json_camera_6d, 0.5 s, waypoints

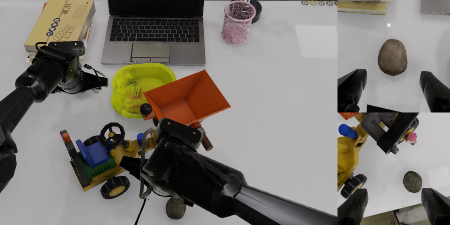R -10 133 649, -6 30 95, 93 36 -6, 68. L -229 -62 874, -5 13 99, 100 1 5, 67. Camera 726, 0 -56 -83
{"right": {"position": [-0.010, 0.133, 0.649], "rotation": [0.362, -0.881, 0.303, 0.930, 0.363, -0.056], "gripper": 0.068}, "left": {"position": [-0.229, -0.062, 0.874], "rotation": [0.007, -0.991, 0.134, 0.999, 0.013, 0.048], "gripper": 0.067}}

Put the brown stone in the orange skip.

{"right": {"position": [0.010, 0.171, 0.674], "rotation": [0.418, -0.863, 0.284, 0.905, 0.369, -0.211], "gripper": 0.068}, "left": {"position": [-0.228, -0.077, 0.872], "rotation": [-0.045, -0.996, 0.079, 0.999, -0.043, 0.022], "gripper": 0.068}}
